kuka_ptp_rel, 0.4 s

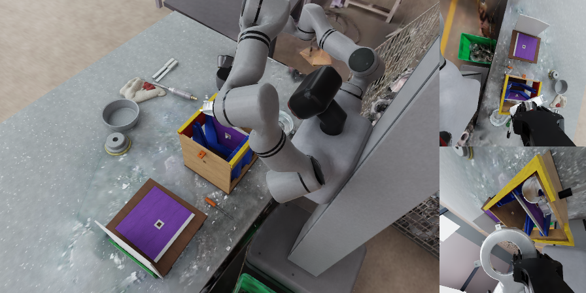R joints 69 76 -125 -56 -38 -90 243, 283 11 319, -40 76 -51, -64 -63 -44, 43. L joints -128 -43 152 77 47 103 -347, 267 94 446, 19 -2 -98, 97 17 19, 25. Camera -27 595 1090, 31 -46 -83, -83 -56 0

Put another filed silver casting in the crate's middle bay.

R: PTP_REL {A1 0.03, A2 0.01, A3 -0.01, A4 0.06, A5 0.01, A6 -0.03, A7 -0.03}
R: GRIP(0.0)
L: PTP_REL {A1 1.16, A2 0.20, A3 0.20, A4 2.62, A5 0.19, A6 -2.34, A7 -0.66}
L: GRIP(26.2)
